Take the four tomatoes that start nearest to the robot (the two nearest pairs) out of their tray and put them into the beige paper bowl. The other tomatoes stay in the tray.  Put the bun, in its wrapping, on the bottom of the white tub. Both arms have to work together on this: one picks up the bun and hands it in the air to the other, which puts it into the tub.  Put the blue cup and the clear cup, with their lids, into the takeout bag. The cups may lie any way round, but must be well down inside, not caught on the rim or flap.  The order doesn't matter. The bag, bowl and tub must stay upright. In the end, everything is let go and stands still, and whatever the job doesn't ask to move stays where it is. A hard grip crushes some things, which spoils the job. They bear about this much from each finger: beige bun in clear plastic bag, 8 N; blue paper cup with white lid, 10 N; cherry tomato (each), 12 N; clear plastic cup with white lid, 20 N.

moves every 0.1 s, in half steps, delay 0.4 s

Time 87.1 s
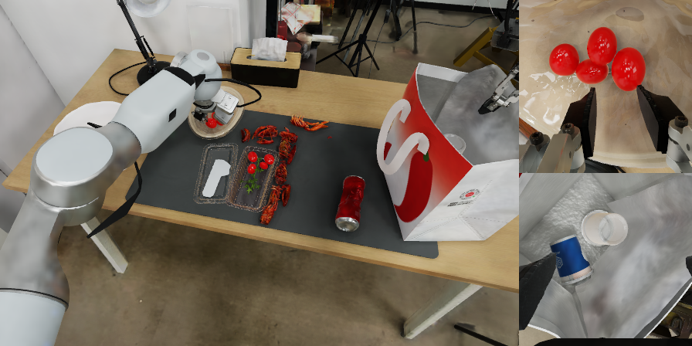C553 R608606375503594533567473569098e578541264 L456676439491587549451539422032e429595320

L518392459502502500540e438442488
L517392454500504500540e446448487
L521394453502504498537
L513432475502502500526
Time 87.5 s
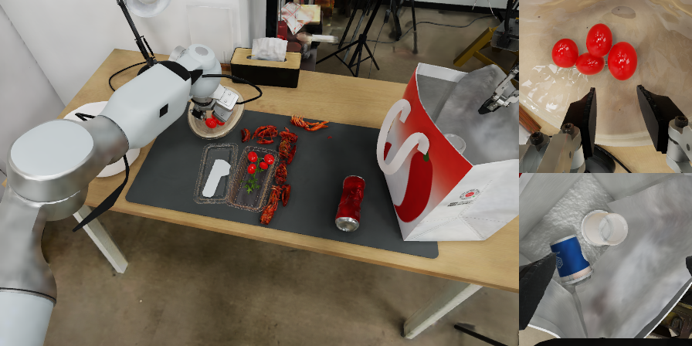C553 R608606375503594533567473569098e578541264 L456669435490587549452539421037e423590319

L509474492500502500514
hold
hold
hold
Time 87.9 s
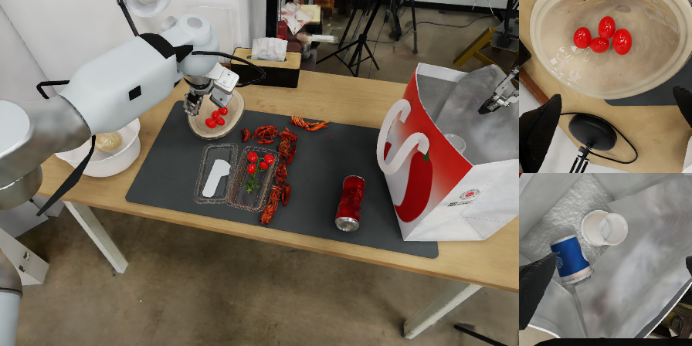C553 R608606375503594533567473569098e578541264 L458649427490586549451539422089e413580317

hold
hold
hold
hold
hold
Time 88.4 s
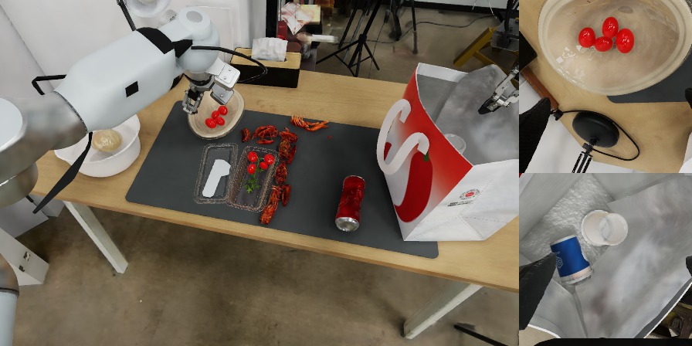C553 R608606375503594533567473569098e578541264 L458647426491586549451539422098e413578316

hold
hold
hold
hold
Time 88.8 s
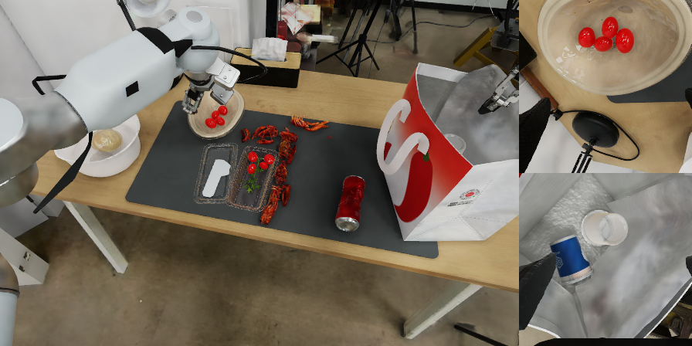C553 R608606375503594533567473569098e578541264 L458647426491586549451539422098e413578316

hold
hold
hold
hold
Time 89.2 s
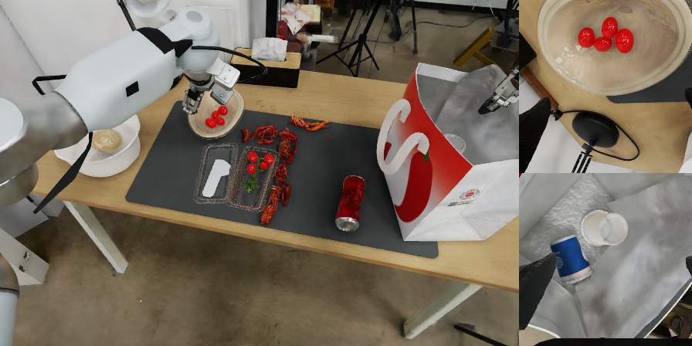C553 R608606375503594533567473569098e578541264 L458648426491587549451539422098e413578316

done
